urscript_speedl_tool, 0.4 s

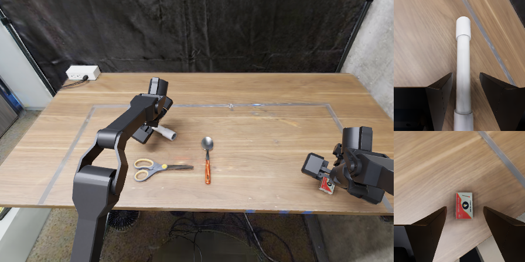R 396 577 335, 28 86 42, 84 -1 -55, 57. L -183 581 593, -27 78 57, 52 -38 76, 43. Camera 632, -1 73 68, 100 2 0

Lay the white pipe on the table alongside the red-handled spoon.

speedl(in_tool([0.000, 0.000, 0.000, 0.00, 0.00, 0.00]), a=5) # right
rq_move(84) # right
speedl(in_tool([0.007, 0.000, 0.047, 0.01, 0.07, -0.02]), a=5) # left
rq_move(124) # left
